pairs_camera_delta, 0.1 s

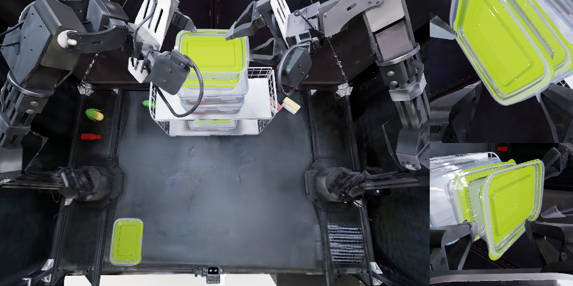R 50 -205 386, -78 3 62, -60 -26 -75, 57. L -63 -207 387, 55 -30 78, -52 61 60, 60. Camera 771, 0 -22 -97

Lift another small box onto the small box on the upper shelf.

R: position x=-13 y=+15 z=+2 rotation rx=-0.6 ry=-2.5 rz=-1.5 grip=-1 | L: position x=+14 y=+11 z=+16 rotation rx=-1.0 ry=+1.2 rz=+1.3 grip=-1
